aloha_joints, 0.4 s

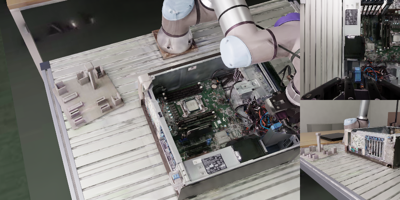R joints 85 -78 84 -97 -90 -95, 593 81 271, -1 0 -100, -100 0 1, 22. Camera 899 -419 1184, -48 16 -86, 33 95 0
[1.485, -1.356, 1.472, -1.700, -1.579, -1.656, 0.26]

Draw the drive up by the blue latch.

[1.487, -1.359, 1.468, -1.698, -1.578, -1.655, 0.00]
